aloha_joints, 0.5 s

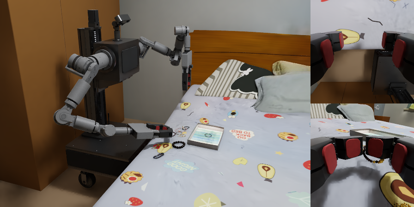R joints -109 47 59 -105 -4 -17 23, 508 -106 602, 71 68 -17, 70 -71 7, 1. L joints -149 -62 125 -113 -72 132 -66, 469 422 753, 4 -3 -100, -1 -100 3, 106. Torso joints 345. Base. Camera 983 -1684 1391, -33 88 -34, 94 35 0
[-2.604, -1.074, 2.183, -1.969, -1.263, 2.300, -1.145, 1.00, -1.903, 0.813, 1.038, -1.828, -0.069, -0.291, 0.394, 0.01, 0.345, 0.000, 0.000, 0.000]

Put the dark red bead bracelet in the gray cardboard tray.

[-2.604, -1.074, 2.183, -1.969, -1.263, 2.300, -1.145, 1.00, -1.400, 0.599, 0.662, -2.004, 0.079, 0.037, 0.584, 0.00, 0.345, 0.000, 0.000, -0.001]
